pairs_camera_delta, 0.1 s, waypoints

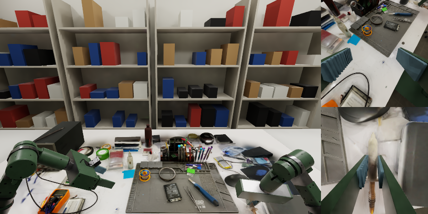R 371 386 625, 8 73 68, 98 5 -17, 17. L -211 272 592, 55 55 63, 61 25 -75, 86. Base. Camera 594, 0 -95 -32

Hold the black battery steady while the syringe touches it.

R: position x=+2 y=+1 z=+2 rotation rx=+0.1 ry=+0.0 rz=-0.1 grip=-17 | L: position x=-7 y=+0 z=-3 rotation rx=+0.0 ry=-0.8 rz=-0.2 | base forward=+0 left=+0 turn_left=+0.0
